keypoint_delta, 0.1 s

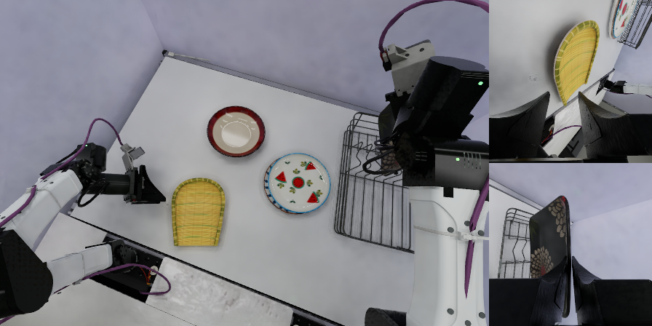R 366 405 257, 56 45 70, 71 -69 -12, 6. L -265 673 136, 77 62 12, 63 -77 -5, 45. Camera 748, -1 94 34, 100 1 0

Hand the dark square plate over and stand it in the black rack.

R523513502540486475525490477 L500509484505494489503503474
